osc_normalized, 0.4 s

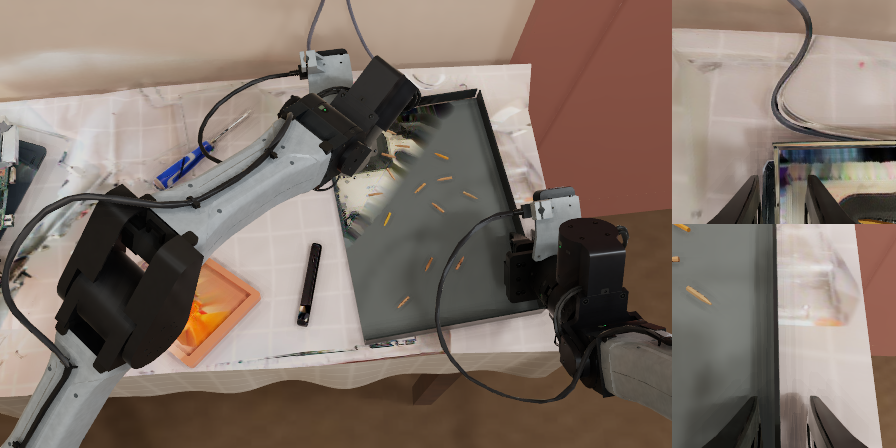R 323 -263 19, 74 11 -66, 16 -99 2, 25. L 476 -10 40, 61 10 -79, 17 -99 0, 24. Camera 4 -4 859, 38 -2 -93, -1 -100 2

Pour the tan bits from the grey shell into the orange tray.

[0.004, -0.001, -0.025, 0.000, -0.006, 0.000, 0.52, -0.002, 0.001, -0.034, 0.000, 0.000, 0.000, 0.52]
